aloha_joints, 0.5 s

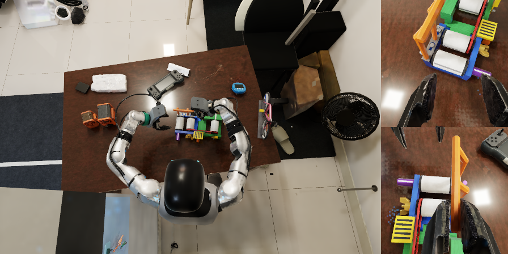R joints -83 -32 51 46 32 14 68, 377 -10 155, 8 77 -63, 100 -9 3, 10. L joints -79 68 -75 24 -57 8 -63, 334 112 132, 13 -76 -63, -99 -17 0, 56. Camera 1 -12 1078, 31 2 -95, 1 -100 -1
[-1.387, 1.191, -1.308, 0.414, -0.991, 0.145, -1.102, 0.71, -1.457, -0.566, 0.897, 0.804, 0.557, 0.245, 1.195, 0.13]

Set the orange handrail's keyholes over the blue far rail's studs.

[-1.387, 1.191, -1.308, 0.414, -0.991, 0.145, -1.102, 0.70, -1.452, -0.592, 0.891, 0.804, 0.562, 0.228, 1.211, 0.00]
